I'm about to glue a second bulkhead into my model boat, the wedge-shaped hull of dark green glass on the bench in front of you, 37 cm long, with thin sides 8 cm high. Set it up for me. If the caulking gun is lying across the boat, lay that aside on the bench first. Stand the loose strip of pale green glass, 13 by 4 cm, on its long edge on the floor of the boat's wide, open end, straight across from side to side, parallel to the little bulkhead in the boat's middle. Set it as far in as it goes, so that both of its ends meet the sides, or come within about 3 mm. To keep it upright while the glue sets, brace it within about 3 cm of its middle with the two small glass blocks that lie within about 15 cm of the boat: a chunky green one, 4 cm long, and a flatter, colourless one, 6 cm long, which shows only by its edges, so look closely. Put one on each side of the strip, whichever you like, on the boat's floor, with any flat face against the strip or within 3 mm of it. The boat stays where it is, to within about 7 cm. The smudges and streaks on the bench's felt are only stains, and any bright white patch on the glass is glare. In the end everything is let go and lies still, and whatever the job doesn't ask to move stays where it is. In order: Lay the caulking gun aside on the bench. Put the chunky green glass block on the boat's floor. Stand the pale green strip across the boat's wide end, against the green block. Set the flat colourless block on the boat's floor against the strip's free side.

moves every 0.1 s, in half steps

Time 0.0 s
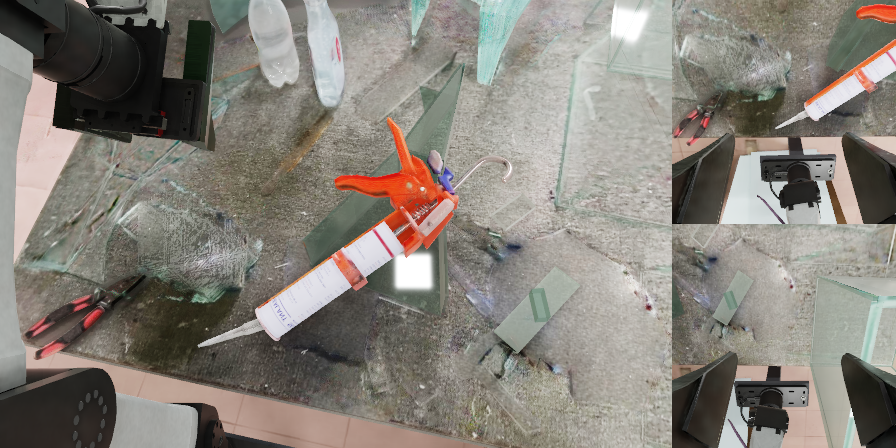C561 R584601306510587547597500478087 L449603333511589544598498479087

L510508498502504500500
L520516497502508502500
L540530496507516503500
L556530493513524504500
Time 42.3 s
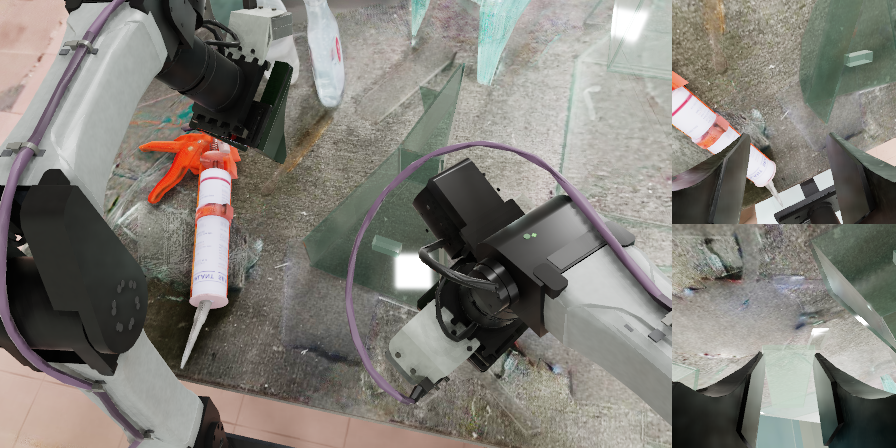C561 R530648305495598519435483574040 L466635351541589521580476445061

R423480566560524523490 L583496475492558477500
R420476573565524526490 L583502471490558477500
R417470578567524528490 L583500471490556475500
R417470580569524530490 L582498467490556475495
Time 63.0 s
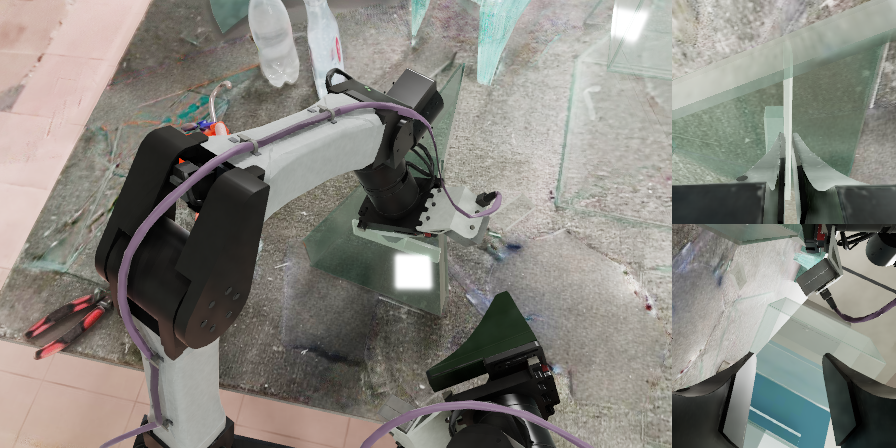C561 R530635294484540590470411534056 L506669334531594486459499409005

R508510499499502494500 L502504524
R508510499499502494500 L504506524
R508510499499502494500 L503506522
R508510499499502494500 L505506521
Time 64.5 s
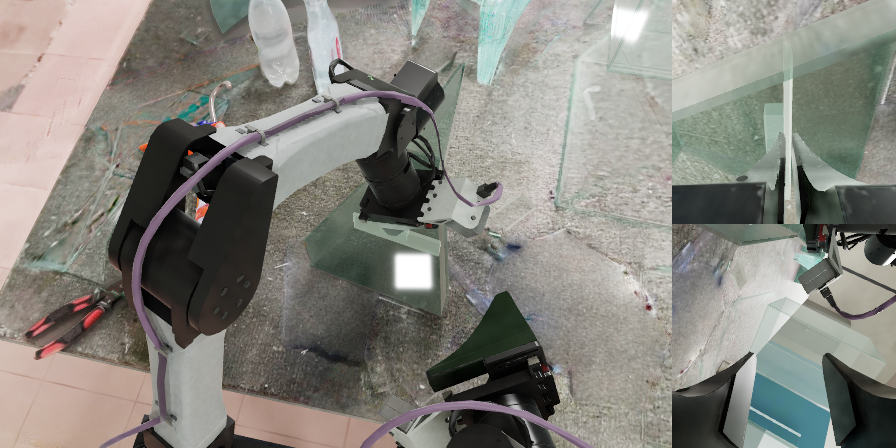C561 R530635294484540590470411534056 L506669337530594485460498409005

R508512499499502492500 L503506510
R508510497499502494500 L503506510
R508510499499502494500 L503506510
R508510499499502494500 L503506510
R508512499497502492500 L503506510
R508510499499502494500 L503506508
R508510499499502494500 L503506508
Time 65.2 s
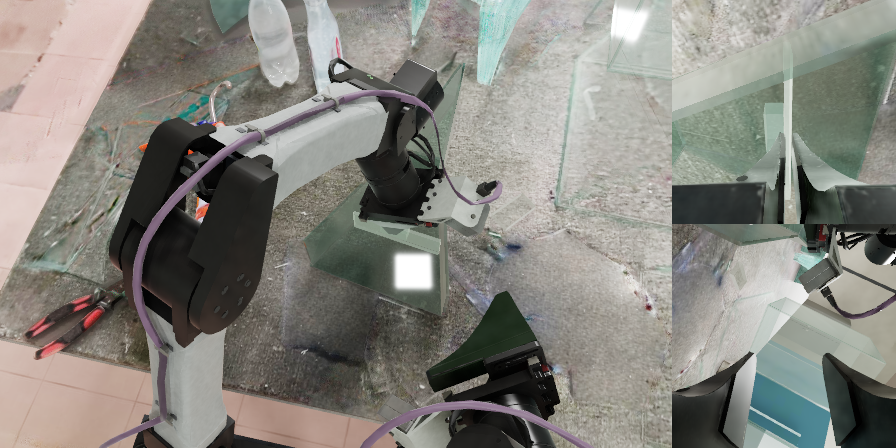C561 R530635294484540590470411534056 L506669337530594485460498408005

R508510499499502494500 L503506506
R508512499497502492500 L503506506
R508512499497502494500 L503506506
R508510499499502494500 L503506506
R508510499499502494500 L503506506
R508510499499502494500 L503506506
R508510499499502494500 L503506506
R508510499497502494500 L503506506
R508512499497502492500 L503506506
R508512499497502492500 L505508505
R508510499499502494500 L505512507502498498495
R508510499499502494500 L505512507
R508510499499502494500 L505512507
R508510499499502494500 L505512507
R508510499499502494500 L505512507
R508510499497502494500 L505512507
R508512499497502492500 L505512507
R508512499499502492500 L505512507
R508510499499502494500 L505512507
R508510499499502494500 L505512507
R508510499499502494500 L505512507
R508510499497502494500 L505512507
R508510499499502494500 L505512507
R508510499499502494500 L505512507
R508510499497502494500 L505512507
R508512499497502492500 L505512507
R508512499497502492500 L505512507
R508510497499502494500 L505512507
R508510499499502494500 L505512507
R508510499499502494500 L505512507
R508510499497502494500 L505514507502496498495
R508510499499502494500 L505518509503496495495
R508510499499502494500 L505518509503496495495
R508510499499502494500 L505516509503496495495
R508512499497502492500 L505518509503496495495
R508512499497502492500 L505518509504496497495
R508510499499502494500 L505518509503496495495
R508508499499502494500 L505518509504496497495
R508508499499502494500 L505516509503496495495
R508510499499502494500 L505518509503496495495
R508508499499502494500 L505516509503496495495
R508508499499502494500 L505518509
R508508499499502494500 L505518509504496497495
R508508499499502494500 L505518509504496497495
R508508499499502494500 L505516509503496495495
R508508499499502494500 L505518509503496495495
R506506499 L505518509504496497495
R504504499 L505518509504496497495
L505518509504496497495
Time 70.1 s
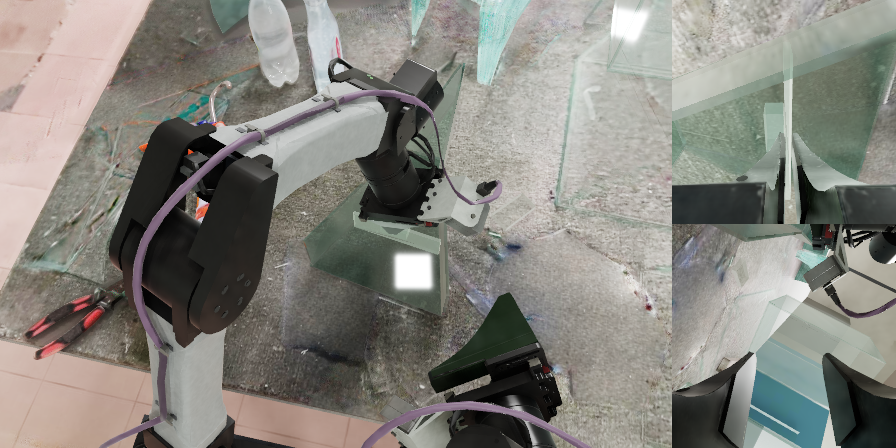C561 R531636294485540590468412534056 L506669337530594485460498408005

L505518509503496495495
L505518509504496497495
L505512507
L503508508502498498495
L503504506
L503500506
L503500506
L501500506
L503500506502498498521
L503500506502498498521
L501498504500498500518
L497488496
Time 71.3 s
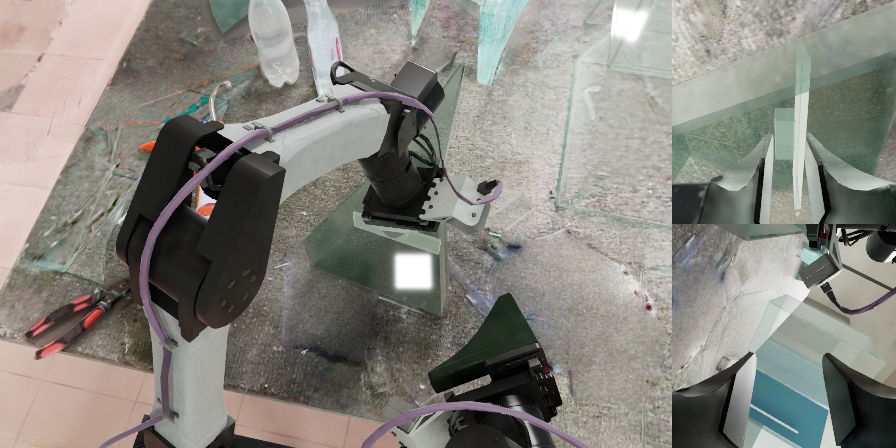C561 R531636294485540590468412534056 L507672339531594487460500408025

L495484495
L497482494
L497480494
L497468492
L495454493
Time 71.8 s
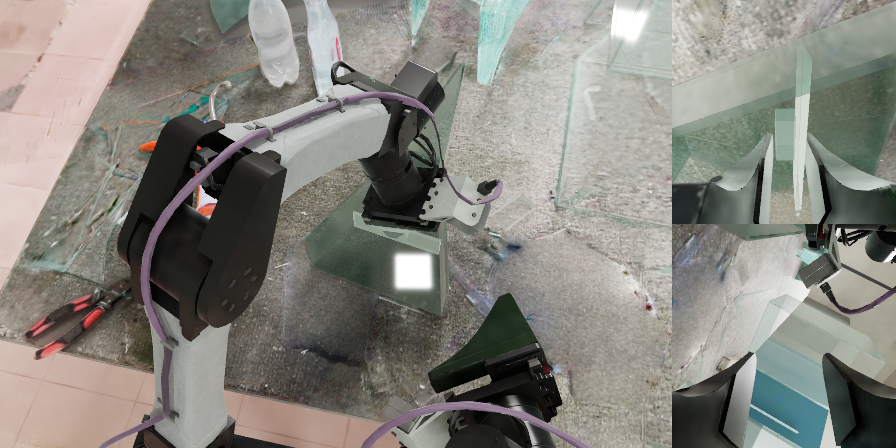C561 R531636294485540590468412534056 L508671340531594487460500408025

L494430489
L489410481
L488390477
L486374472
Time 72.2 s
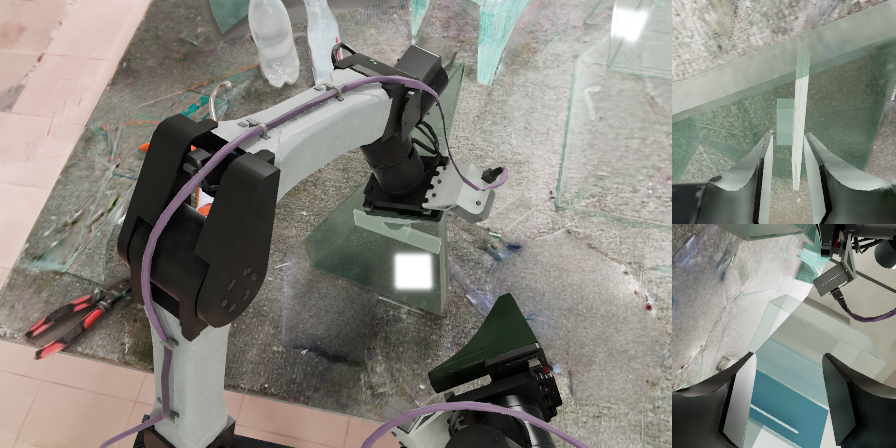C561 R531636294485540590468412534056 L508665340531594486460499408025

L483362468
L480356461
L477360455
L474366451494498503500
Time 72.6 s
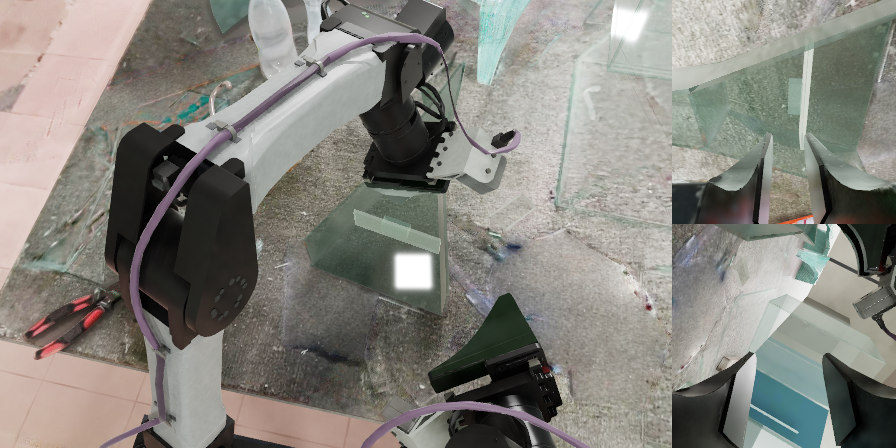C561 R531636294485540590468412534056 L509649342533594490460504408025

L500402458492482503505
L522436462490466502505
L542472469490452502509
L557498477490444502506
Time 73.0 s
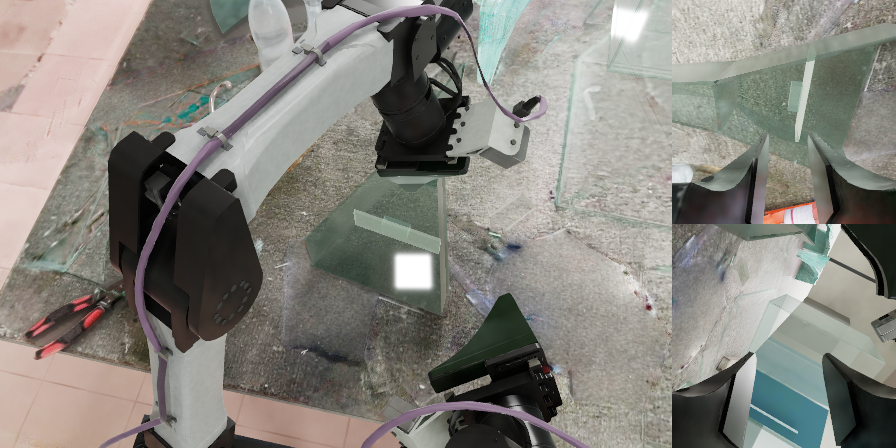C561 R531636294485540590468412534056 L514642341535593493472503404033

L566518492492440499509
L572522509495436497506
L577516516499436496509
L580512520503434493506
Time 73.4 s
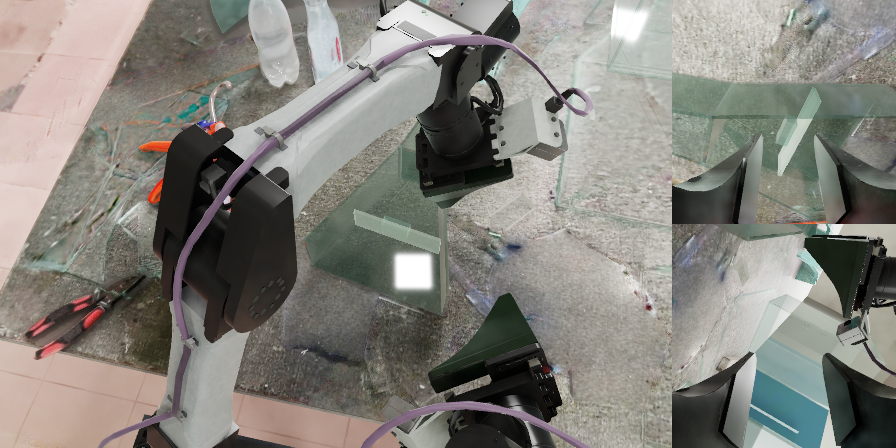C561 R531636294486540590468412534056 L524650342535594498498499400043

L582510520503434493508
L582510520503434491506
L582510522505434491509
L582510522505434491506
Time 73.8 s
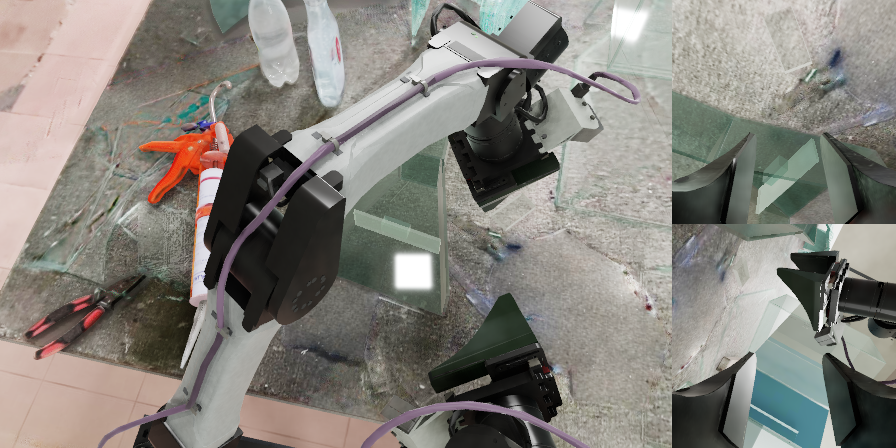C561 R531636294486540590468412534056 L537657345535593508526499403053

L578508518503438491508
L569506518503444491505
L552500512503452493500
L535502507503462495500
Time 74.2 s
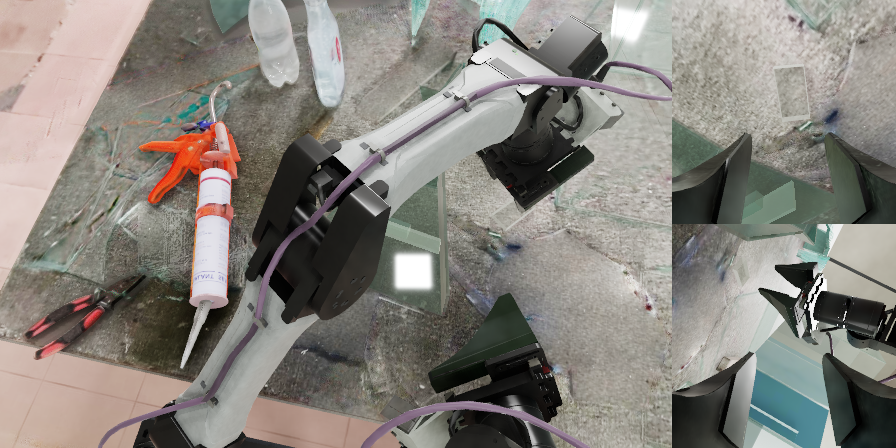C561 R531636294486540590468412534056 L547663348533593517547499412059

L525500504503472495500
L518500501503480495500
L516498502505484495500
L516498500506488497500
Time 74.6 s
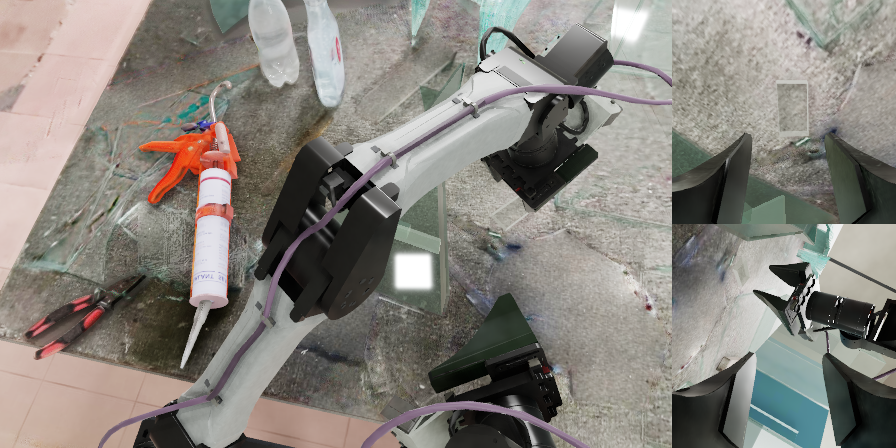C561 R531636294486540590468412534056 L549665349533592520554499416059

L514498496504490497500
L507506491500492500500
L504510489500494500500
L502512490
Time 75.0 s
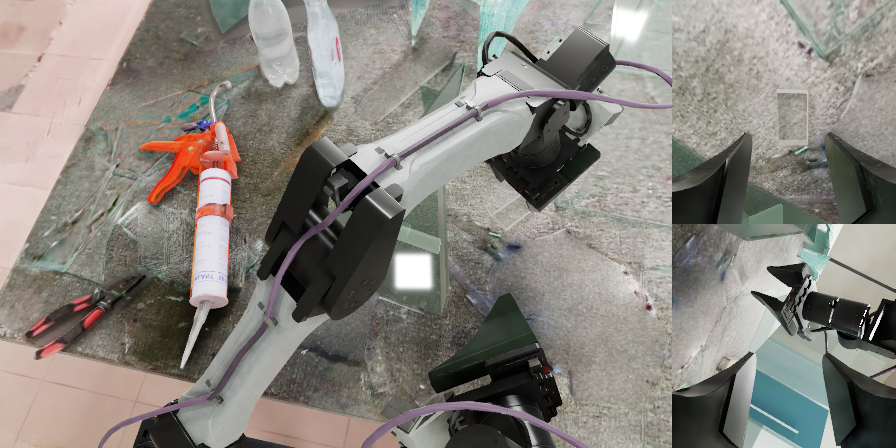C561 R531636294486540590468412534056 L550667350533592521555499417059

L500508490
L502500490
L503494491
L500494490
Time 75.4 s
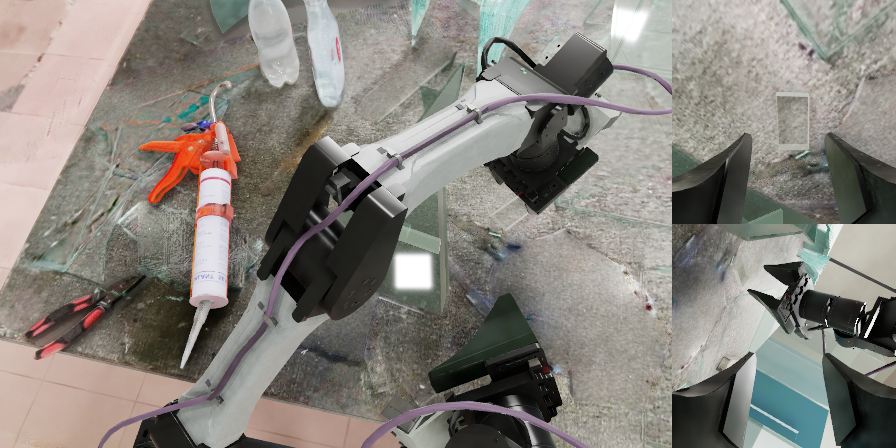C561 R531636294486540590468412534056 L550668350534592522555499417059

L500494488
L500494488
L500494488
L500494488
L500494488
L500494488
L500494488
L500494488
L500494488
L500492490
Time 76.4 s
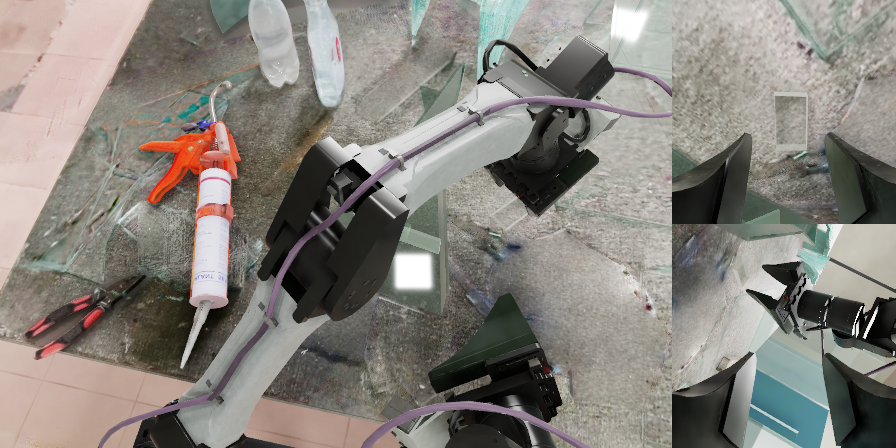C561 R531636294486540590468412534056 L550669349533592521556499417059

L499490492
L499488496
L498486500
L500482502
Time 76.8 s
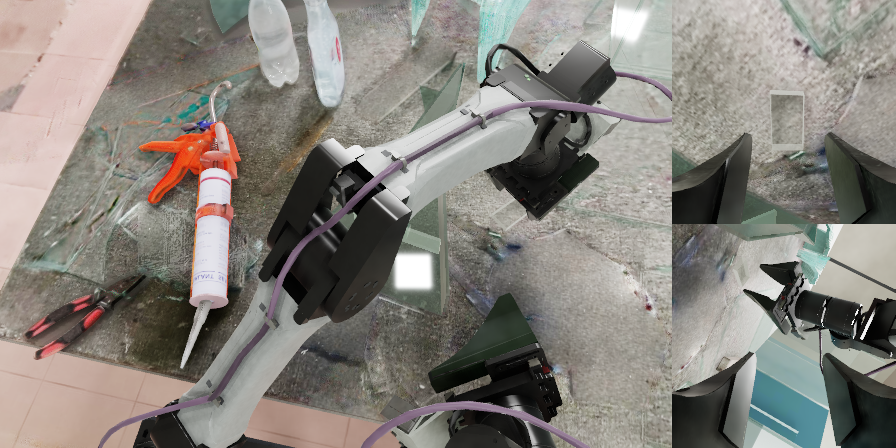C561 R531636294486540590468412534056 L550670348532592521557499418059

L500482502
L500482502
L500492500
L500502500
L500514500
L500514502
L505510503505500495500
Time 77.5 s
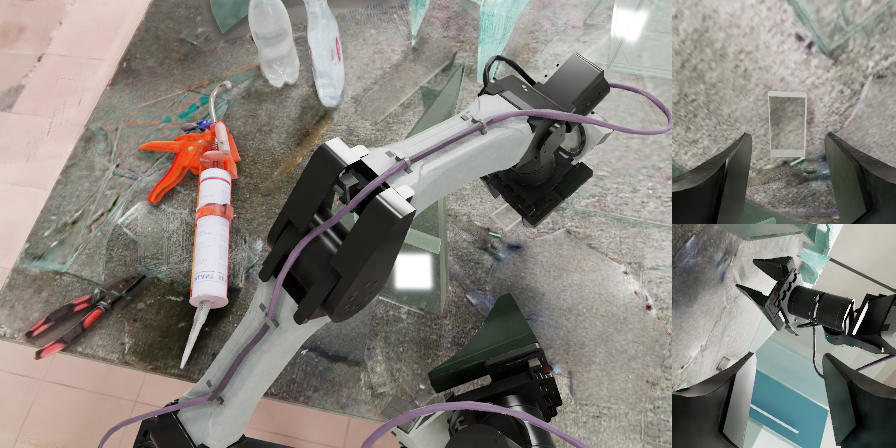C561 R531636294486540590468412534056 L549674347531593520557499418059

L507506505505500495500
L507496507505500495500
L509492509505500495500
L507496505505500495500
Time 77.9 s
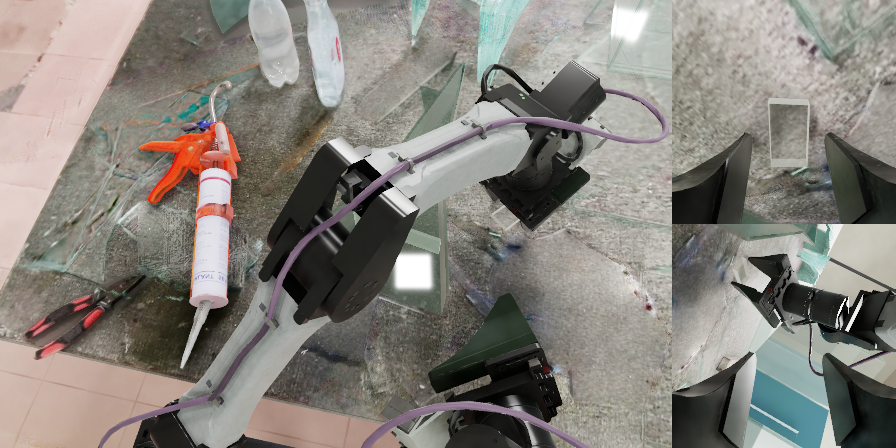C561 R531636294486540590468412534056 L549676348531592521557500418059

L505500503
L502502502
L502506502
L502506502
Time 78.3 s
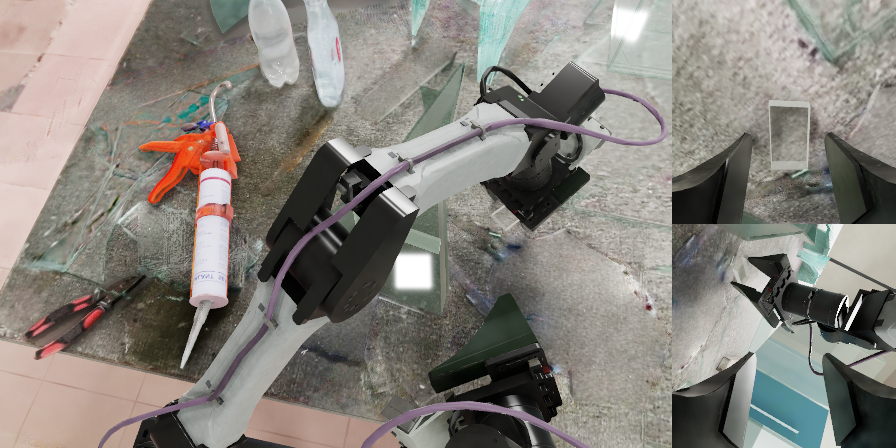C561 R531636294486540590468412534056 L549676348532592522557500418059

L502506502
L502506502
L502506502
L502506502
L502506502
L502506502
L502506502
L502506502
L502506502
L502506502
L502506502
L502506502
L502506502
L502506502
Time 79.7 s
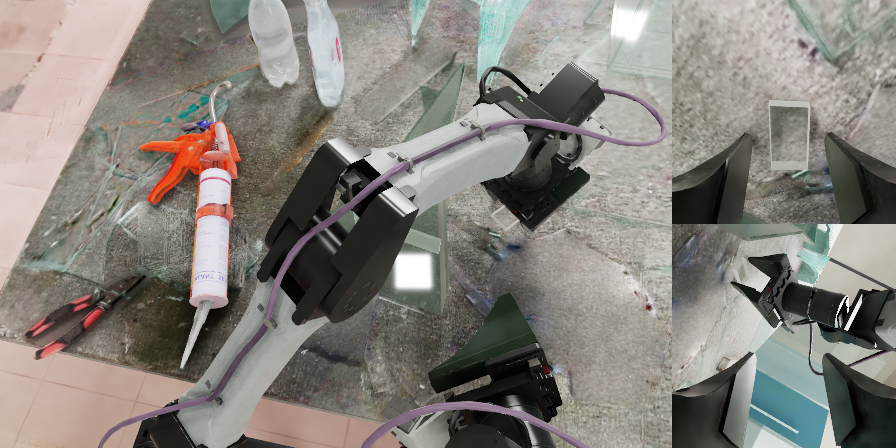C561 R531636294486540590468412534056 L549676348532592522557500418059

L502506502
L502506502
L502506502
L502506502
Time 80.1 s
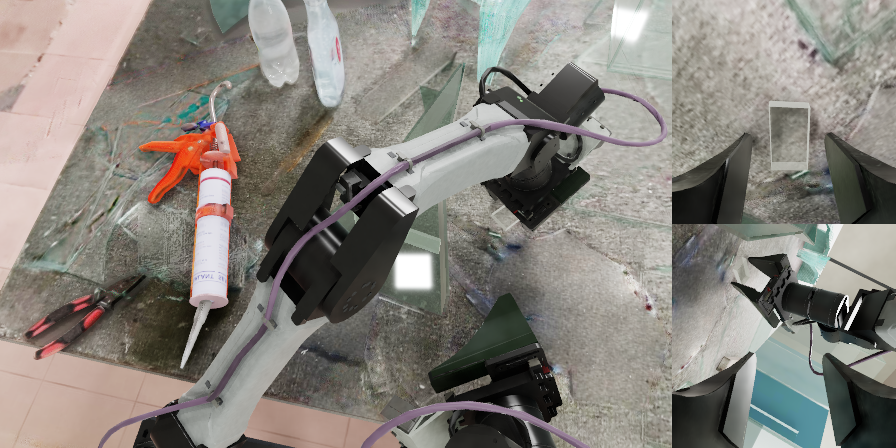C561 R531636294486540590468412534056 L549676348533592522557500418059

L502506500500502500460
L502506500500502500460
L498506500500500502471
L498506500500500502487
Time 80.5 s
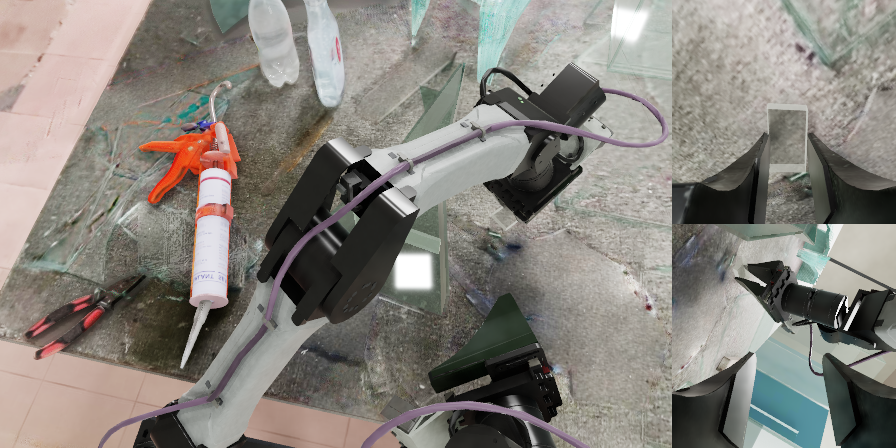C561 R531636294486540590468412534056 L550676348533592523557500418029

L496506501500500502487
L496506501500500502487
L498492500
L496480501
L496452501
L496424501
L498398500
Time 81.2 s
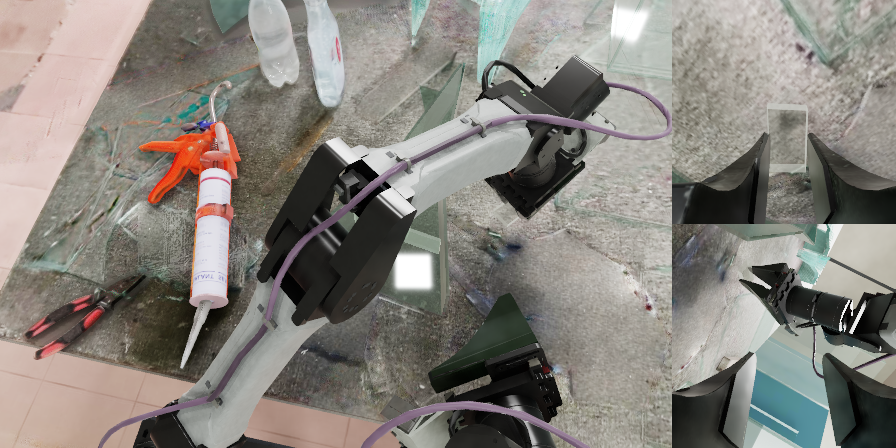C561 R531636294486540590468412534056 L551672349533591523557500418029

L495386497
L484390488
L473396482495500507490
L451412469493494507490
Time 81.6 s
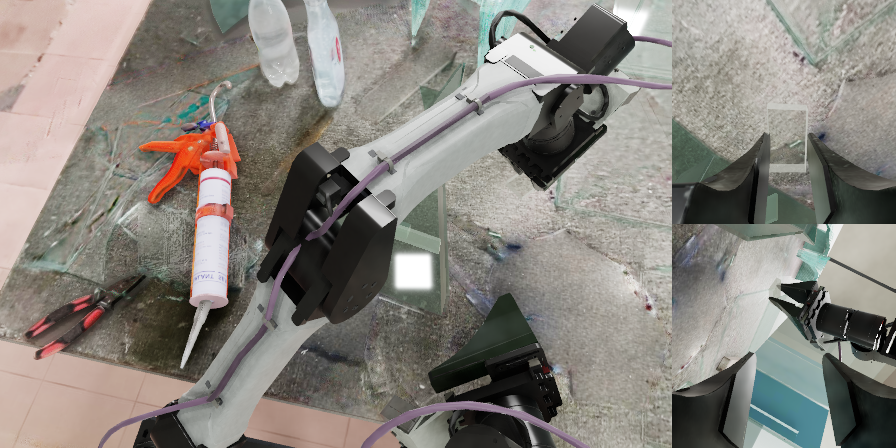C561 R531636294486540590468412534056 L552656350536590526557501418029

L435426461491488507490
L413444451491480507490
L408436452496476503490
L410432457504474497490
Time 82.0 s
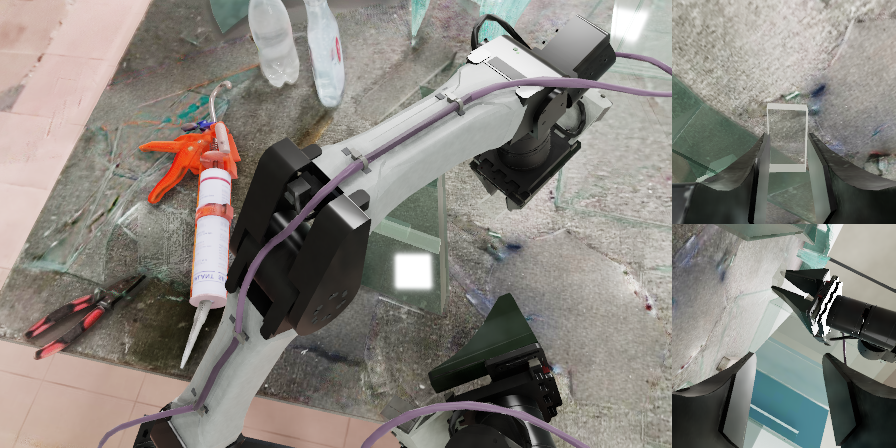C561 R531636294486540590468412534056 L540655340526594521563500422029

L423434471511472490490
L428442481512470488490
L427450483510468488490
L427452485510468488490
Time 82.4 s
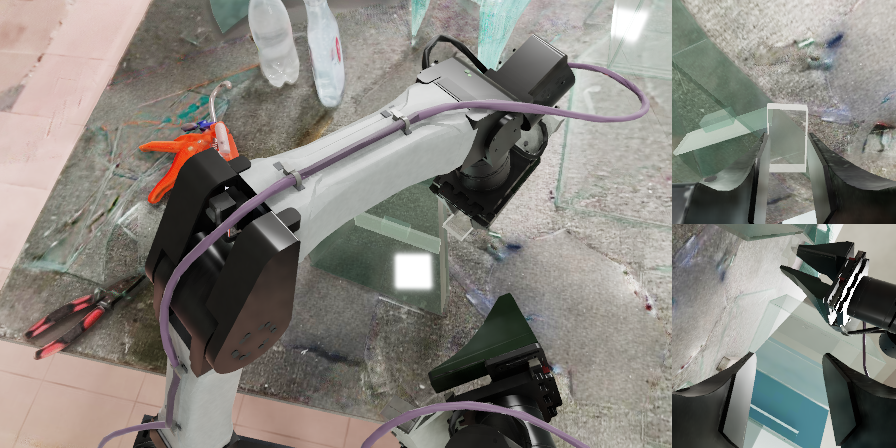C561 R531636294486540590468412534056 L527653333523594525572501431029

L427454483510468488490
L426456481511470490490
L426456479511470490490
L424460479511470490490
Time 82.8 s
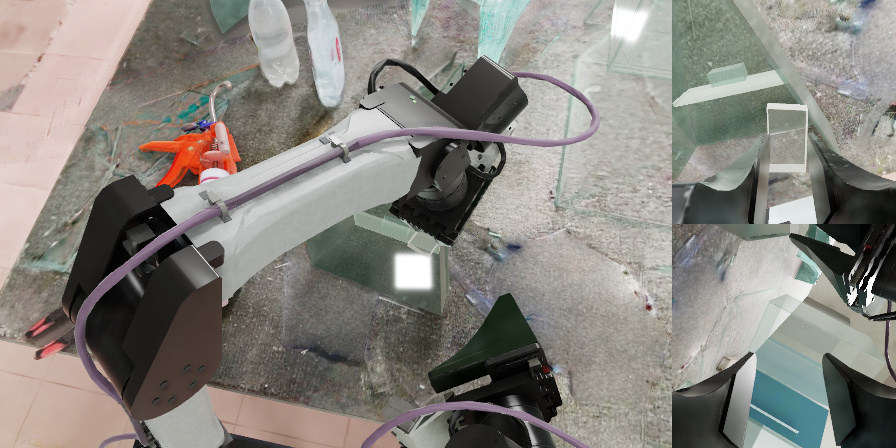C561 R531636294486540590468412534056 L515651327520594529581501441029

L422462478509468493490
L420470478509468493490
L422478480509470493490
L438506489507474493490
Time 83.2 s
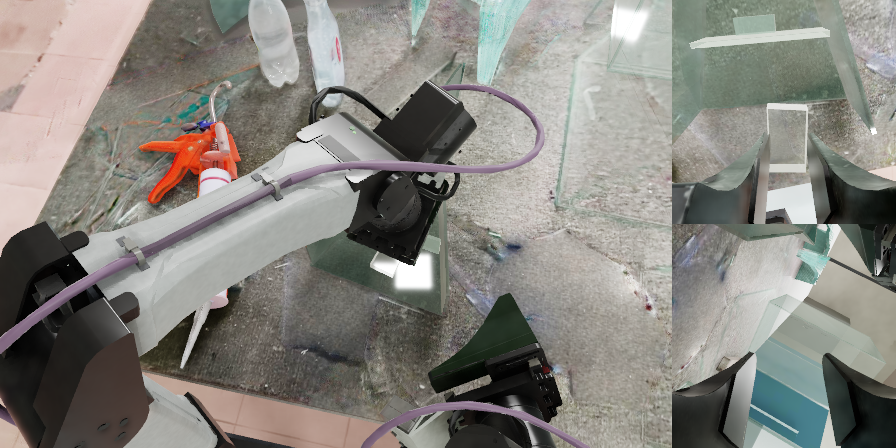C561 R531636294486540590468412534056 L502651322516593532588501453029

L458528502507480495490
L483544519507486495490
L498548529509492493490
L510548537509494493490
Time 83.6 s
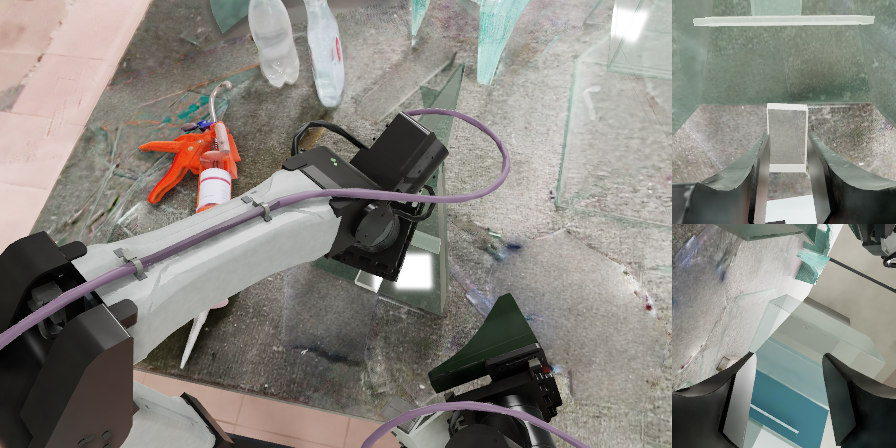C561 R531636294486540590468412534056 L498660321514593533591501458029

L512556539507496495490
L514550538507496495490
L514540538507498495490
L511518533507498495490
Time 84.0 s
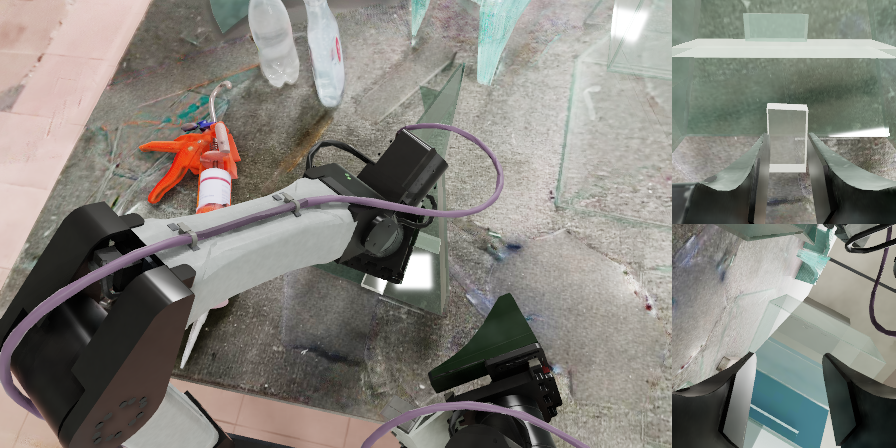C561 R531636294486540590468412534056 L500670324514593534591501459029

L509512533507498495490
L507512531
L502512526
L502512524
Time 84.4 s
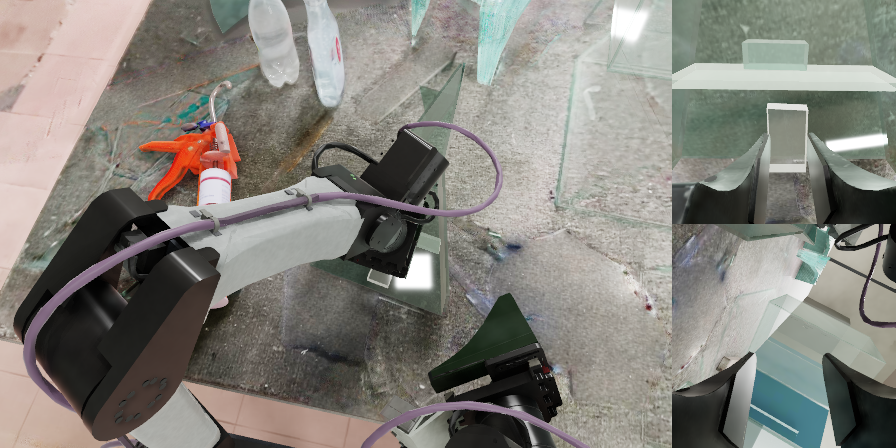C561 R531636294486540590468412534056 L501673327515592536592500461029

L504504524
L504502524
L504502526
L507498529
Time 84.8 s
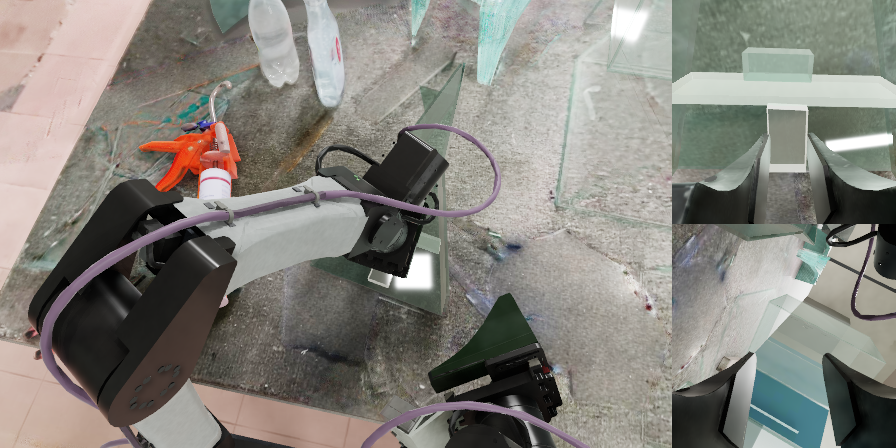C561 R531636294486540590468412534056 L502675329515592536592500461029

L508494527
L506496523
L505500521
L503500522
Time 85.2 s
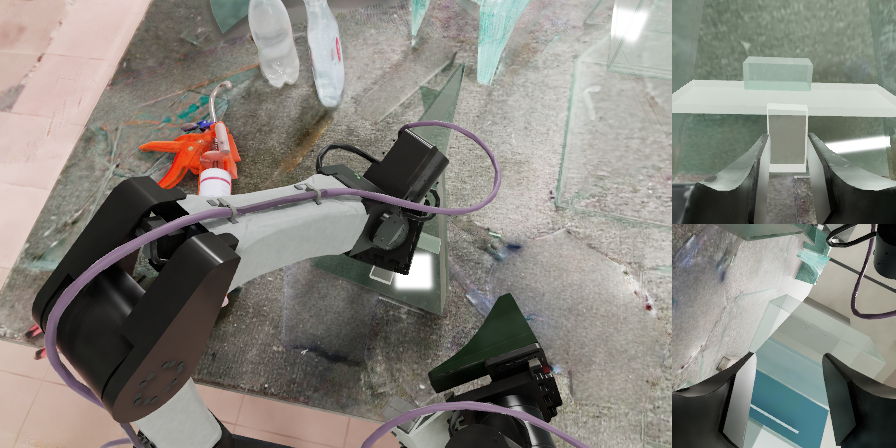C561 R531636294486540590468412534056 L502675330515592536592500462029

L503500520
L503500518
L503500518
L501500518
L500500516
L500500516
L500500516
L500500516
L500500516
L500500516
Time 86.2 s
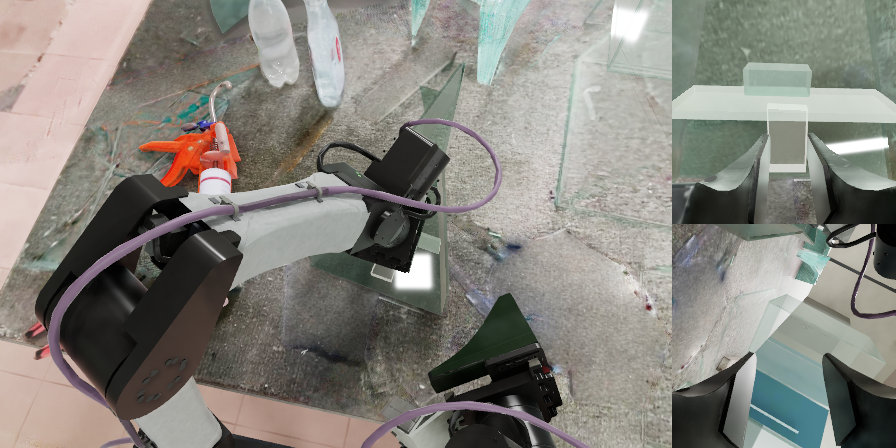C561 R531636294486540590468412534056 L503675331516592537592500461029

L500500514
L500500510
L500500510
L500500510
L500500510
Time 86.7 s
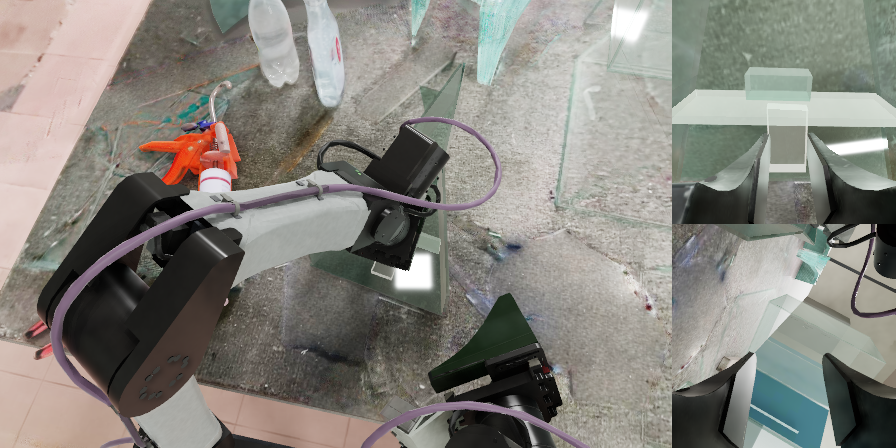C561 R531636294486540590468412534056 L503675331516592537592500461029

L499500506
L499500504
hold
hold
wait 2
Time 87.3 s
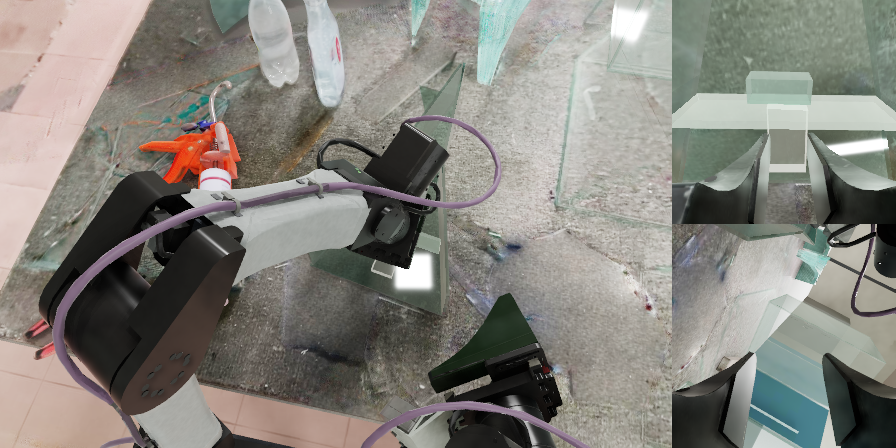C561 R531636294486540590468412534056 L503675332516591537592500461029

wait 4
L500500500
hold
L500500502
L501500504
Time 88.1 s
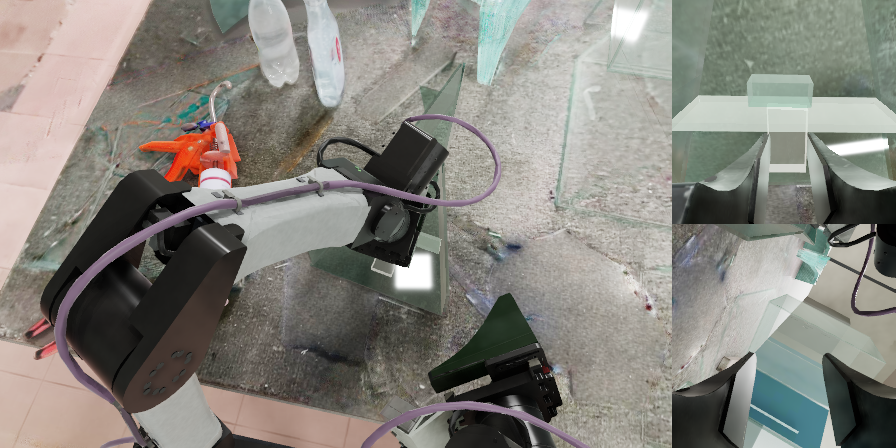C561 R531636294486540590468412534056 L503675332516591537592500460029

hold
hold
hold
hold
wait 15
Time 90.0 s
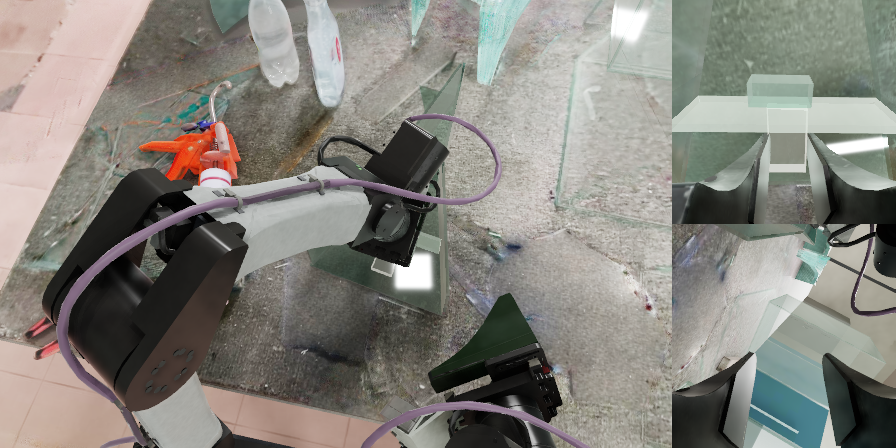C561 R531636294486540590468412534056 L503675332516592536592500460029

L501498504500500500521
L501498504500500500521
L500500502500500500517
L505500495
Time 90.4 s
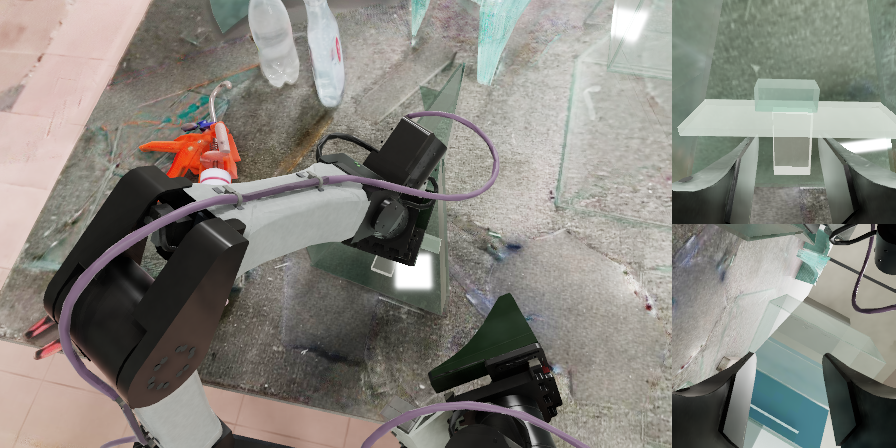C561 R531636294486540590468412534056 L502675334516592537592500461049

L505500495
L505500495
L505500495
L502488490
L502476484
L496454476
L491432467
L488406459
L489386455
L489384455
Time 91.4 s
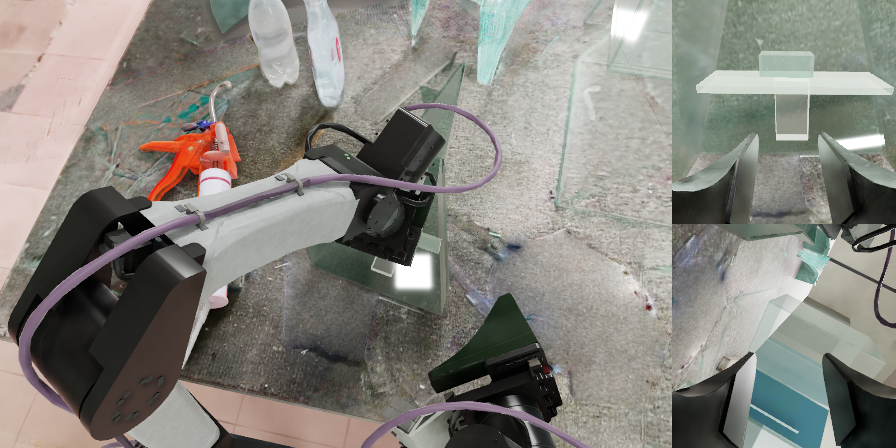C561 R531636294486540590468412534056 L501666330516592537591500459049

L484392452
L483416458
L485434466
L486454474498494502500
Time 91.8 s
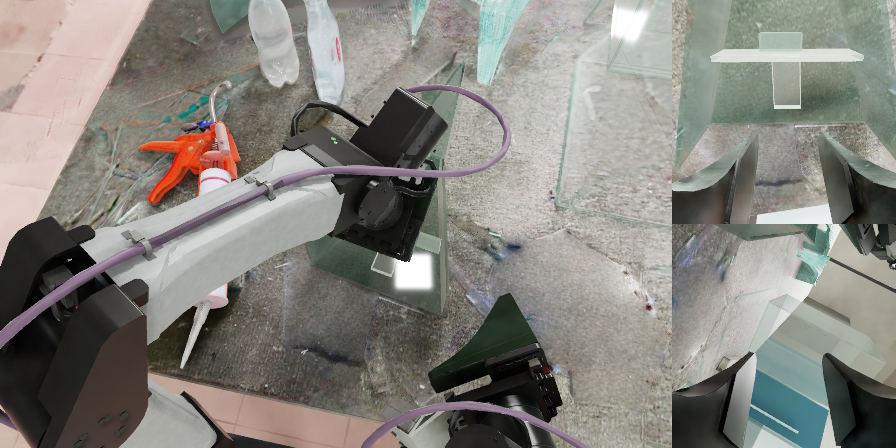C561 R531636294486540590468412534056 L500656327516592536591500458049

L488464477
L491468481
L496466484502494498500
L496466484503496495500
